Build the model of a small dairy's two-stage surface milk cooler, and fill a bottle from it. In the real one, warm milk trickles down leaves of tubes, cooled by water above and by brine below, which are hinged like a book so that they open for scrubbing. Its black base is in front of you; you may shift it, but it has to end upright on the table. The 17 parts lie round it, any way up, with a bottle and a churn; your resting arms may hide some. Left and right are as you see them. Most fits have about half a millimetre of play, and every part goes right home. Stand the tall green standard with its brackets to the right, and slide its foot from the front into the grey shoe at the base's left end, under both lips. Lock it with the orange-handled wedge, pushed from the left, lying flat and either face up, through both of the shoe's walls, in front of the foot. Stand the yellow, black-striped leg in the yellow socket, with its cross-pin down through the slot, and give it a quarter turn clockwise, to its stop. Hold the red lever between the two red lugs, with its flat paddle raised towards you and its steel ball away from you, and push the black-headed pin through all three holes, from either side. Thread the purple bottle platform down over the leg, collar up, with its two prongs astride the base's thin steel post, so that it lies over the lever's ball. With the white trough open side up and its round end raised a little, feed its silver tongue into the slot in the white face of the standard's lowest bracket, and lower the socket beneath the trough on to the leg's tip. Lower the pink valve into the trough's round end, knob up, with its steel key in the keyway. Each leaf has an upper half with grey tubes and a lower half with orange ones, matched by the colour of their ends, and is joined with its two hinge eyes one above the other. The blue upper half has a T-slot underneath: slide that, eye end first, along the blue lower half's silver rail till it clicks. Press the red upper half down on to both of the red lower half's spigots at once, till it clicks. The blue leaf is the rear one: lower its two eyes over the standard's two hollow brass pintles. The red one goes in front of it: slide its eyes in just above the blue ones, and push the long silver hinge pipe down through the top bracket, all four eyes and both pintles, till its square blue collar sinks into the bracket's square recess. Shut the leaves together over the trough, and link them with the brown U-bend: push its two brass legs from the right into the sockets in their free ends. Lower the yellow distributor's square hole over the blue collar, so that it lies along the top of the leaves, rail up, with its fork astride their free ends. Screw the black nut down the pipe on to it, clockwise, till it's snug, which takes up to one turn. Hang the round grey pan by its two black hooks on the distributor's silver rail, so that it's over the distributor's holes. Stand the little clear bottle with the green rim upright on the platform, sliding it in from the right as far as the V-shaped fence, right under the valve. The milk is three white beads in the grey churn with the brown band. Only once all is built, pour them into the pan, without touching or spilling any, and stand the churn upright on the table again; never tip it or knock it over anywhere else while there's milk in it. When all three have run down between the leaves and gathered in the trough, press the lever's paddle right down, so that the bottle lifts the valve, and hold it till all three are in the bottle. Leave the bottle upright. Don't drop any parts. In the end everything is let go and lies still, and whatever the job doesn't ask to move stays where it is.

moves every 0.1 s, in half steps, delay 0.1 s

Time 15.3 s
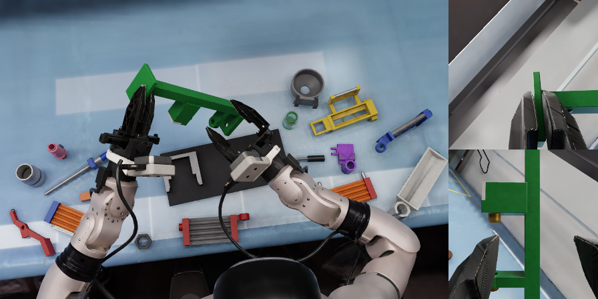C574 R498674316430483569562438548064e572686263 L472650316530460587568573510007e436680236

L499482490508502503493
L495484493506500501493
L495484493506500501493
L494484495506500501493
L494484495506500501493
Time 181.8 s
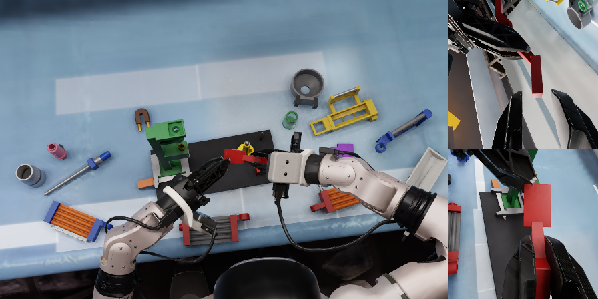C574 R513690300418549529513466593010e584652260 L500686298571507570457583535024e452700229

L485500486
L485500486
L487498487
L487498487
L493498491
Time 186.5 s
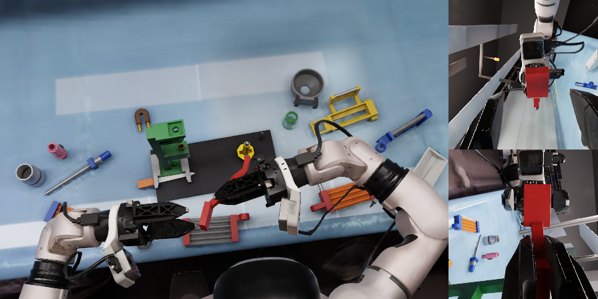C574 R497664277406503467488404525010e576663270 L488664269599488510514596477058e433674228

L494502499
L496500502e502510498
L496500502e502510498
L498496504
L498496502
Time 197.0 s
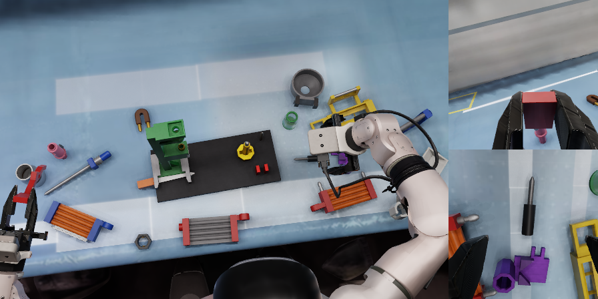C574 R555722312469595506490490599083e577659269 L412691285511493599598517490023e436678211

R510514499499504494500 L492498497
R510516499497504494500 L494496497
R512516499497506494500 L494496497
R512516499499506494500 L494498497
R512514499498504496500
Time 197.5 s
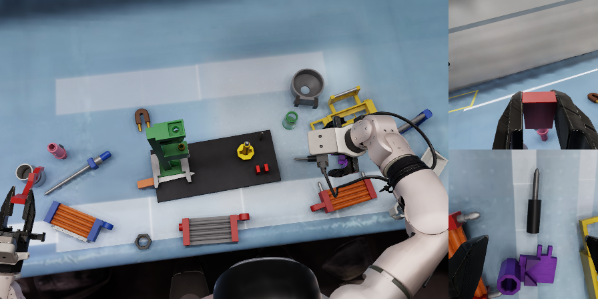C574 R556725311471596504493493600083e576660270 L411690285511494599598518490023e436678211

R508510501
R506504503
R504500502
hold
R504500500
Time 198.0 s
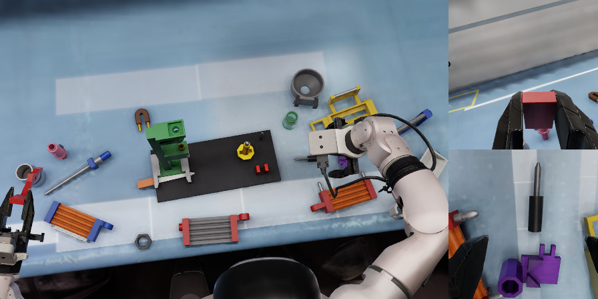C574 R556726311472596504495494600083e576661270 L410690284511495599598518490023e436678211

R506500503
R504500502
R504500502
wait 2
R496512500500502498460
R492522501502502500460
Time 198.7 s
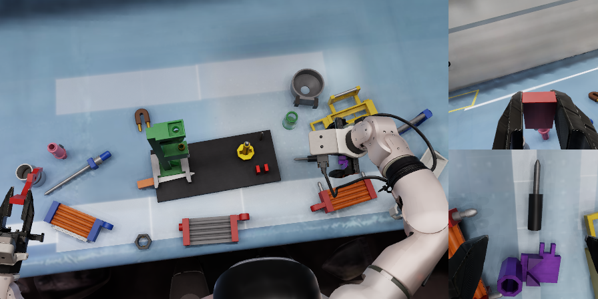C574 R557727311473596504495494600076e576661270 L410690284511495599598518490023e436677211

R494528499502504500462
R498526500500504500481
R498520500500504500492
R500518500
R500518500
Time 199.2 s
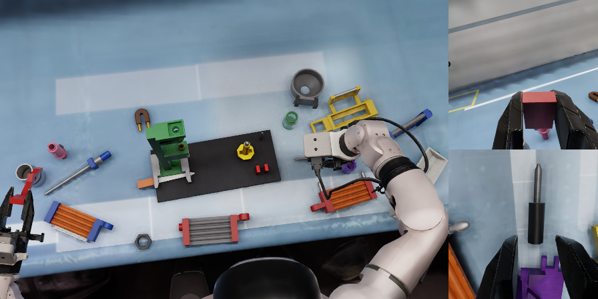C574 R555731312473596505496493600032e575664271 L410690284511495599598518490023e436677211

R498518500
R498518500
R500512498
R502506498
R504504498
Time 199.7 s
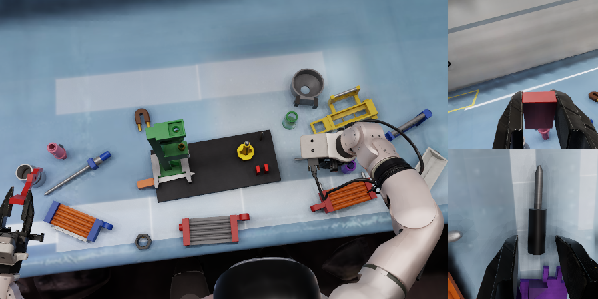C574 R554734312472596506496493600032e573666271 L410690284511495599598518490023e436677211

R504504498
R504504498
R502504496
hold
hold
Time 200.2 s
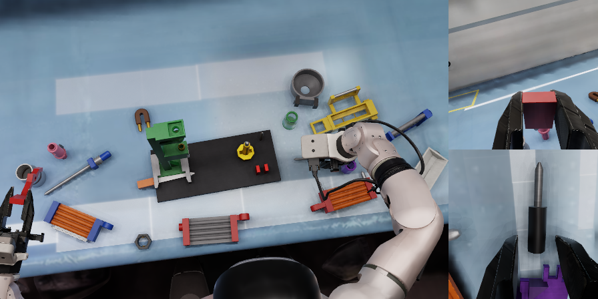C574 R554734312473596506497493600032e573666271 L410690284511495599598518490023e436677211

R500502498500500500469
R500502498500500500469
R500500500502500498483
R502500500500500498488
R502500500500500498488
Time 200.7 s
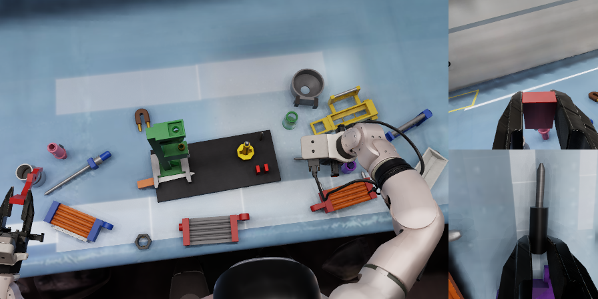C574 R554735312472596506497493600013e574666271 L410690284511495599598518490023e436677211

R500500500500500500488
hold
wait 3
R500478502
R500454502
R488448503488494499490
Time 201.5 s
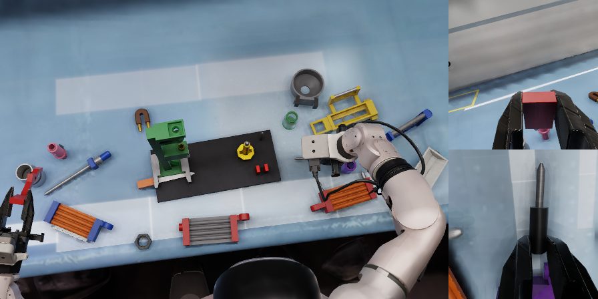C574 R555733312473596506497492600013e573665272 L410690284511495599598518490023e436677211

R475456503478490500490
R468484501470488499490
R472500495466486496490
R471504489470488495490
R479498490476492495490
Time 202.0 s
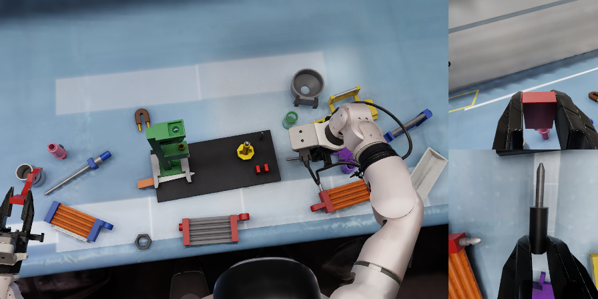C574 R548729311476596485487512598013e565666276 L410690284511495599598518490023e436677211

R485496488483494494490
R485496492488494497490
R490494497494496497490
R486494498
R486492498498498498490
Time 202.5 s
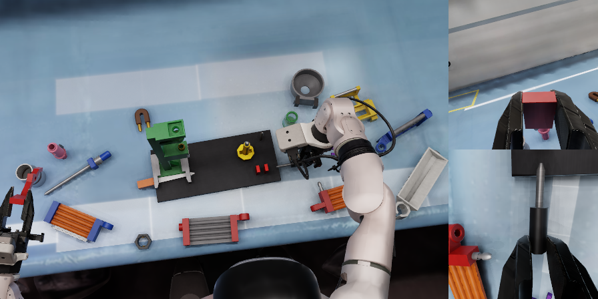C574 R544730308479594473483524596013e557670279 L410690284511495599598518490023e436677211

R482494498
R484494500
R486494500
R492494503
R499494506
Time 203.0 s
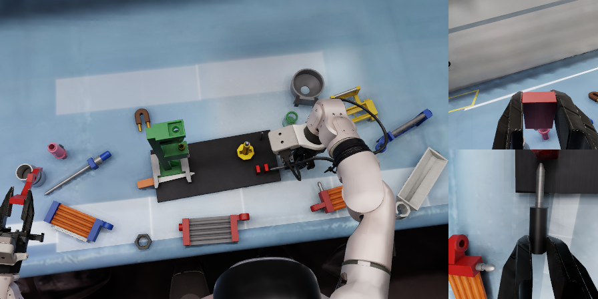C574 R540730306480594471483526595013e556669279 L410690284511495599598518490023e436677211

R499492506
R499492506
R498494504
R502496504
hold
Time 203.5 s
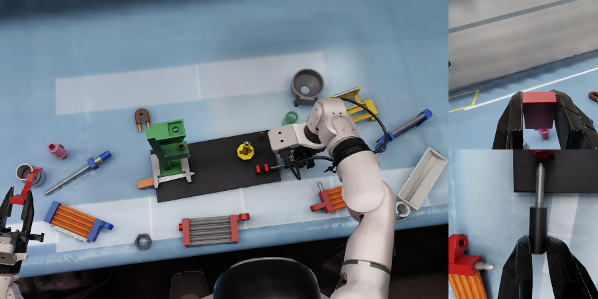C574 R540729307480594472483525595013e556668279 L410690284511495599598518490023e436677211

hold
hold
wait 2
L517486514506506503490
L533472528512514503490
L561452545521524506490
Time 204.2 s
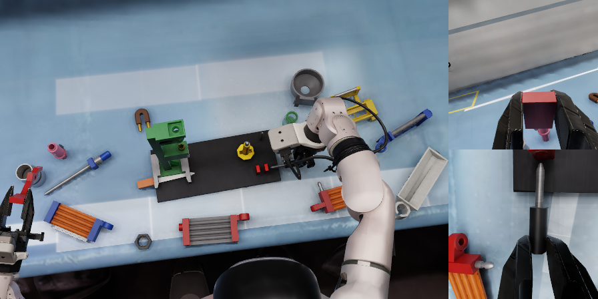C574 R540729307480594472483525595013e556668279 L411689285512493599598519490023e436678211

L577442553523532509490
L589434550527534511490
L592432544527536511490
L595430536529536513490
L593428530529534513490
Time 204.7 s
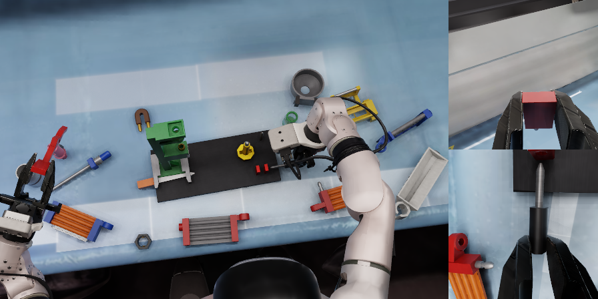C574 R540729307480594472483525595013e556668279 L427674296534474590592528473023e435679218

L595430518529534515490
L597430513528534517490
L598432505528536517490e504510535
L600436501526536519490e506512537
L599440493526534519490
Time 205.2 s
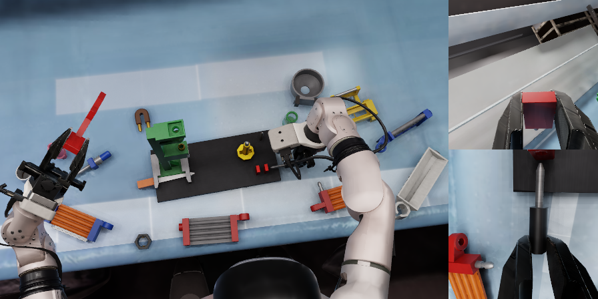C574 R541729307480594472483525595013e556668279 L446658300558461571580545460023e434679226

L600444487526534521490
L597458480524532521490
L593470480520532520490
L574482484514526516490
L574488482512526515490
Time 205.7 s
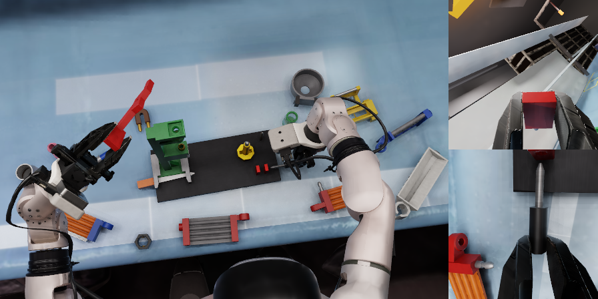C574 R541729307480594472483525595013e556668279 L465648298578461549561564453023e435679234

L581496479512528519490
L573496480510524517490
L573506480508524519490
L579512476508526523490
L569510479508524521490
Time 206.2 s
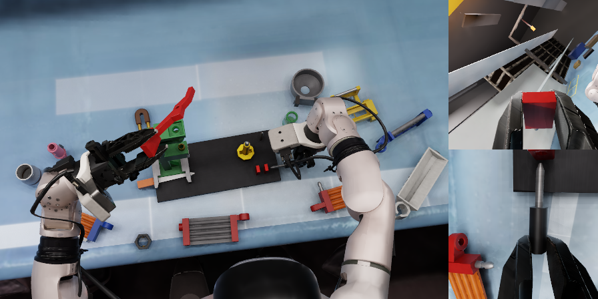C574 R541729307480594472483525595013e556668279 L479647294590469532544574449023e436679239

L569520479506524523490e515510530
L575528478505526525490e519510532
L565524479506522523490
L563528477505522525490
L569536473505524527490
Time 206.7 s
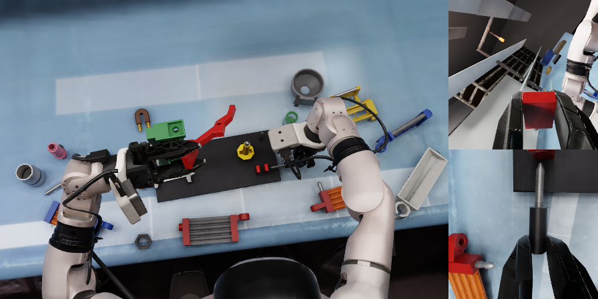C574 R541729307480594472483525595013e556668279 L493652290597484516522582447023e439679245

L561530476506520523490
L559538476505520527490
L561544474505522531490
L553536476503520525490
L553542476503518526490
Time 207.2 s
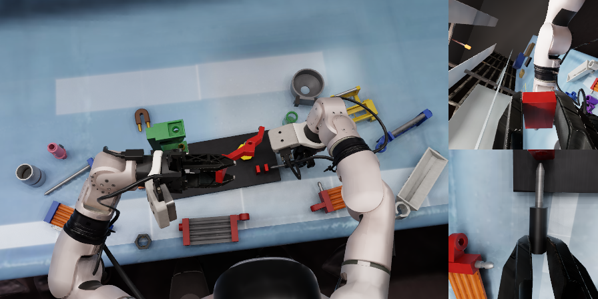C574 R541729307480594472483525595013e556668279 L505660286600504501498585447023e441679249

L555550472505520531490
L547540475507518525490
L545546475507518527490
L549552473509520531490
L541540478507516525490
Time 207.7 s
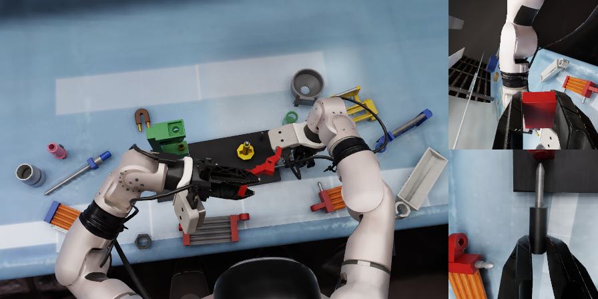C574 R541729307480594472483525595013e556668279 L514670282597524491475583450023e444678253

L537546478509516529490
L539556474510516533490
L535540478509514525490
L530544479511514527490
L533550477515516532490
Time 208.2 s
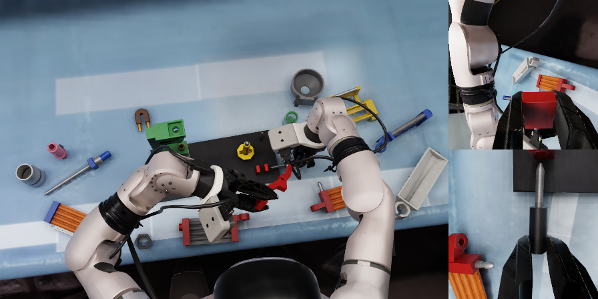C574 R541729307480594472483525595013e556668279 L520680278588544483453578458023e448678258

L535564478518518540490
L532562479520518540490
L528558483524516541490
L526556485526516541490
L521552490528514539490
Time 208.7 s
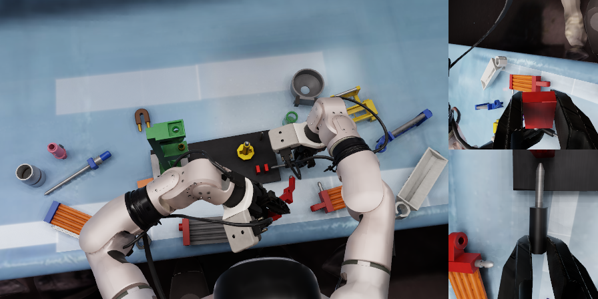C574 R541729307481594472483525595013e556668279 L526693274570569482429565473023e454676264

L519548496528512537490
L514544502530510537490
L513542505532510538490
L511538511532508538490
L506534517534506538490
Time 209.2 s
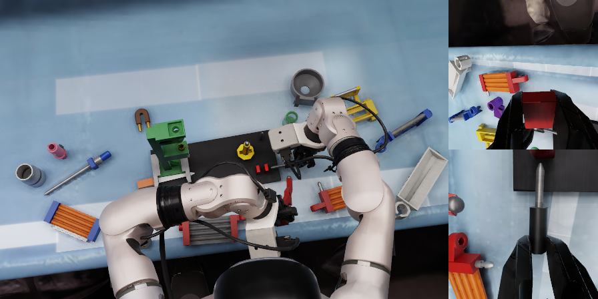C574 R541729307480594472483525595013e556668279 L529704274546588492411545489023e463673269

L501530526532500538490e546456523
L496528534530494537490e546450521
L487528541524488539490
L483528542520482538490
L488516533515488526490
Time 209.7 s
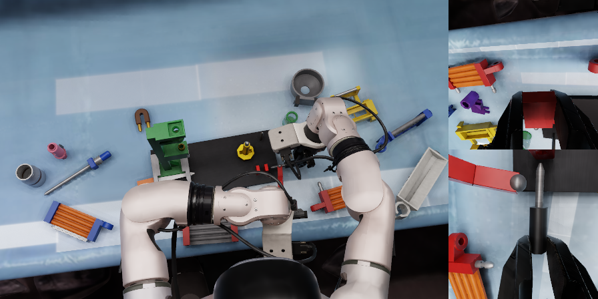C574 R541729307480594472483525595013e556668279 L527711279519598510402519494023e472665273

L488510533516488520490e528468505
L488508533516490518490e528462505
L489510531514488520490
L494510521510492515490
L498508516509496509490
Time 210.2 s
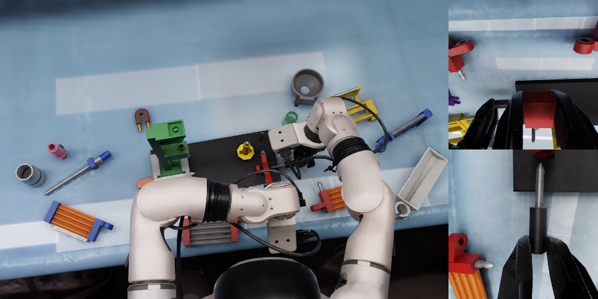C574 R541729307480594472483525595013e556668279 L524714285501598520401504484023e477661274

L501508512509498507490
L503510512508500505490e518482500
L503510512510500505490e518482500
L501510508506500505490
L503510506506500505490
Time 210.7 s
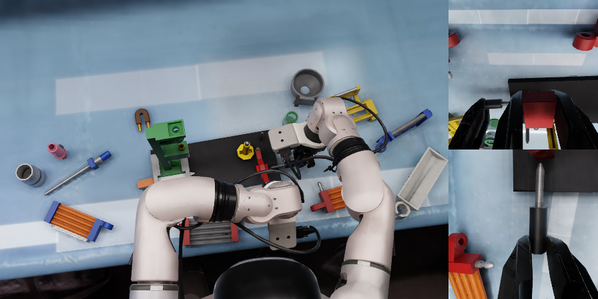C574 R541729307480594472483525595013e556668279 L523717287496597523402500481023e479660274

L503504506506502503490
L506500505
L506498505
L506496505
L506496503
L506496503
L504496502
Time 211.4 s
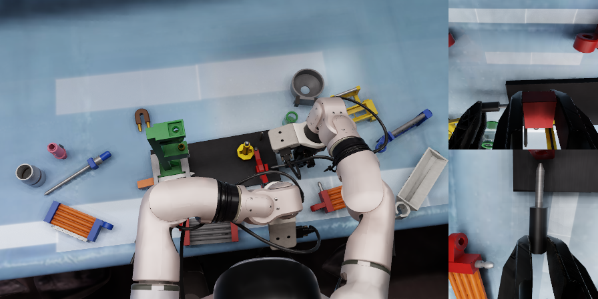C574 R541729307480594472483525595013e556668279 L522719288495597523402499480023e480660274

L504496502
L504496504
L502498504
hold
hold
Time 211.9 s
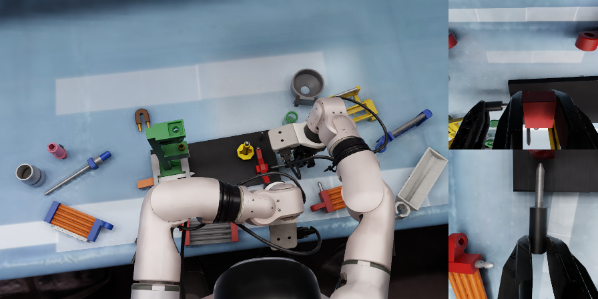C574 R541729307480594472483525595013e556668279 L523718288495597525402499482023e481660274

hold
L500496502502498500490
L502494504
L502496504
hold
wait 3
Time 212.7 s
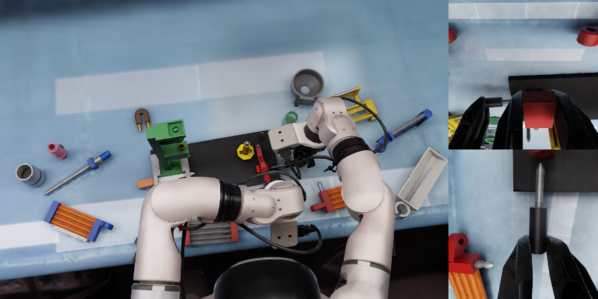C574 R541729307480594472483525595013e556668279 L523718289495596526402499481023e481659274

L500502500
L500506502
L500510500
L500512500
L498514498
L498514500
L498514498
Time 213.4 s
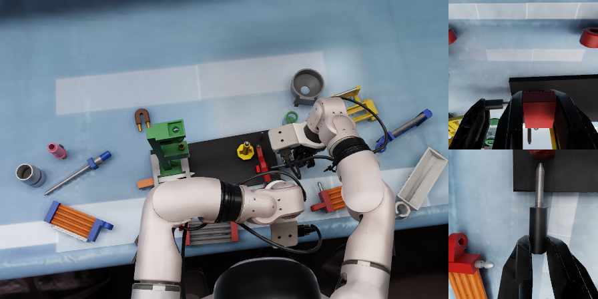C574 R541729307480594472483525595013e556668279 L523719289495596526402500482023e482660274

L498516500
L498512500
L498508498e502496500
L498504498e502494500
L500504496
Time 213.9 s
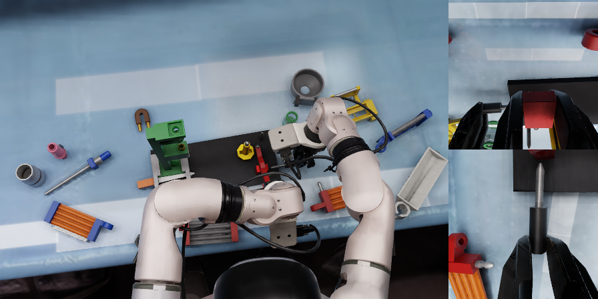C574 R541729307480594472483525595013e556668279 L523721289494596527402500481023e482661274

L500504496
L498504496
L498502496
hold
hold
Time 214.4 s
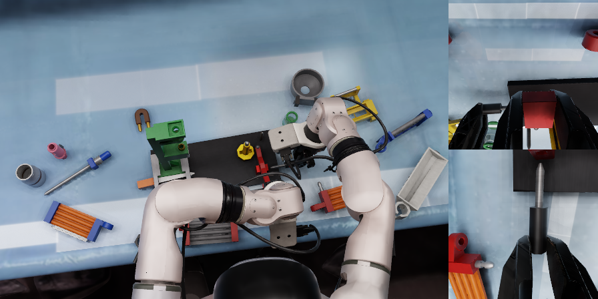C574 R541729307480594472483525595013e556668279 L523721289495596526402500481023e482660274

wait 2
L500506500
L500510500
L500512500
L500512498
L500512500
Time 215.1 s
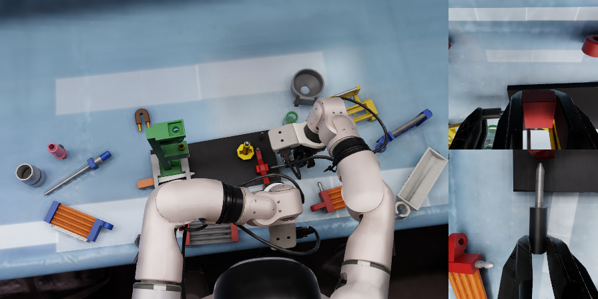C574 R541729307480594472483525595013e556668279 L523722288495597525402500481023e482661274

L500514500
L500510502
L500506504
hold
hold
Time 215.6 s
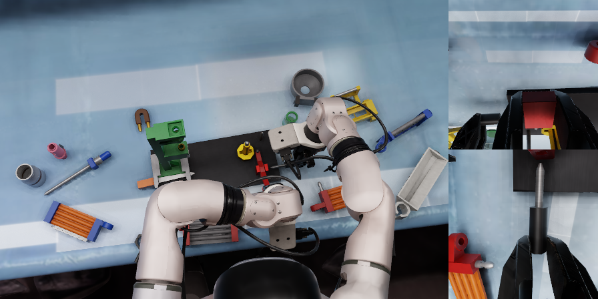C574 R541729307480594472483525595013e556668279 L523724288495597525402500481023e483662274

hold
hold
hold
hold
hold
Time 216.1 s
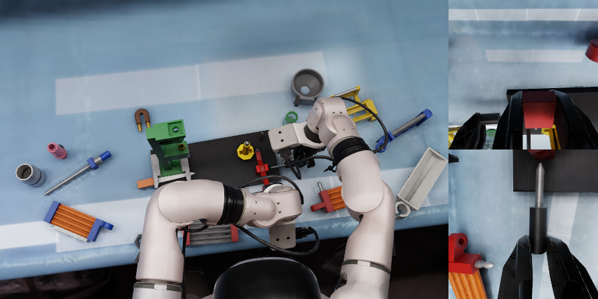C574 R541729307480594472483525595013e556668279 L523724288495597526402500481023e483662274

hold
L500498500
L500498502
hold
hold
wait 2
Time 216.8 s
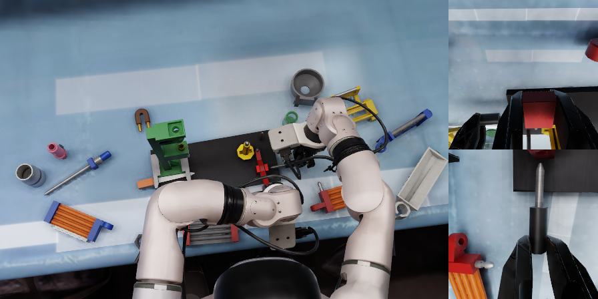C574 R541729307480594472483525595013e556668279 L523724288495597526402499481023e483662274

R496498500
R494498499
R492500499
R492500499
R488500499
R488500499
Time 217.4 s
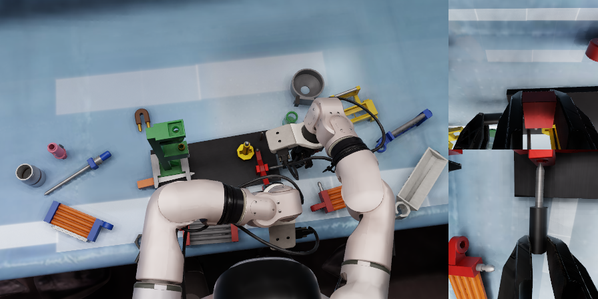C574 R539729307480594472482525595013e556668279 L523724288495597526402500481023e483662274

R488500499
R488500499
R486502496
R484502496
R486502496
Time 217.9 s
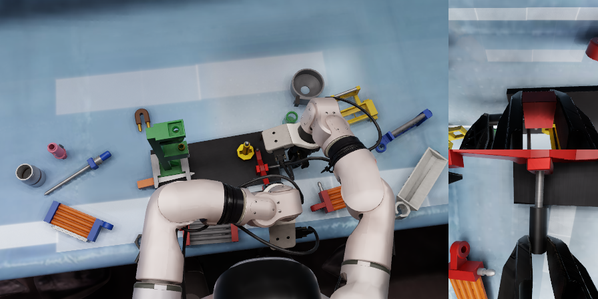C574 R537729307481594472483525595013e556667279 L523724289495596526402500481023e483662274

R492502497
hold
hold
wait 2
R498502498
R494500497
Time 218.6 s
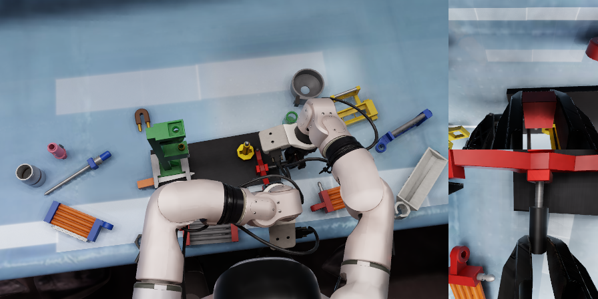C574 R536729307480594472483525595013e555667279 L523724289495596526402500481023e483662274

R490500497
R486500496
R482502496
R480502498
R480500496
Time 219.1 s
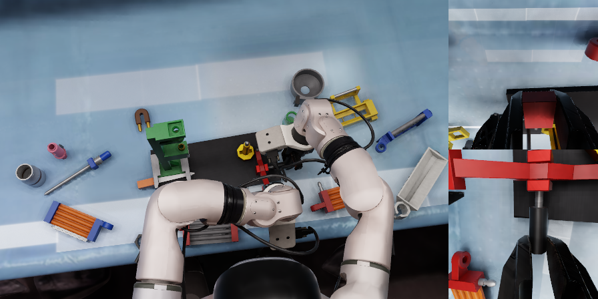C574 R534729306480594472483525595013e555667279 L523724288495597526402499482023e483662274

R482500496498500500490
R480500496
R484500498
R484500498
R484500498
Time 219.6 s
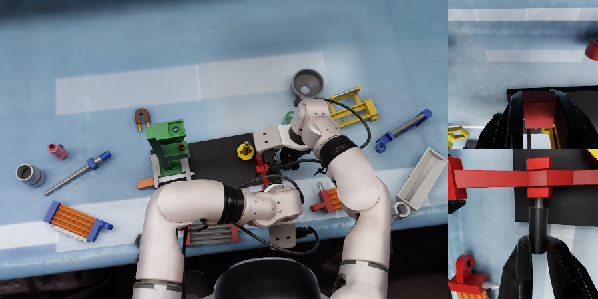C574 R533729306481594471486527595013e554667280 L523724288495597525402499481023e483662274

R484500498
R484500498
R484500498
R486500498
R486500498
R486500498
R486500498
R486500498
R486500498
R486500498
R484500498500496504490
R484500498499494506490
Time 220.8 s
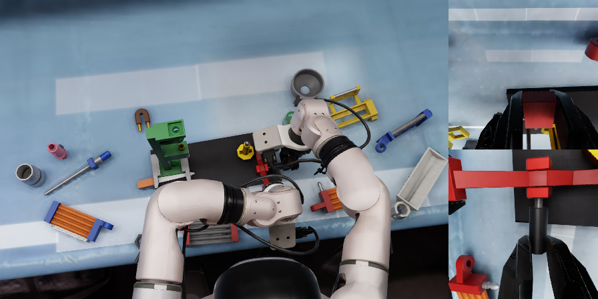C574 R533729306482594471486527595013e554667280 L523724288495597525402499481023e483662274

R484500498499494506490
R484500498501494506490
R484500498
R484500498
R486500496
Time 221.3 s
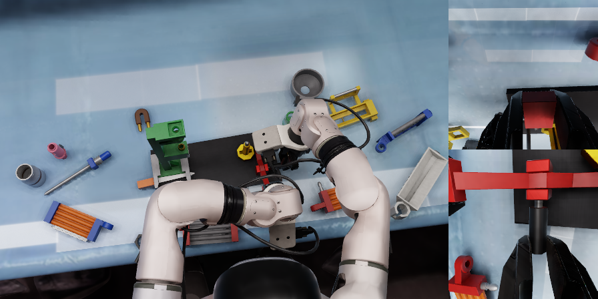C574 R532729306481594471484526595013e553667280 L523724288495597526402500481023e483662274

R494500497
R496498498
hold
R496500500
R496500500
hold
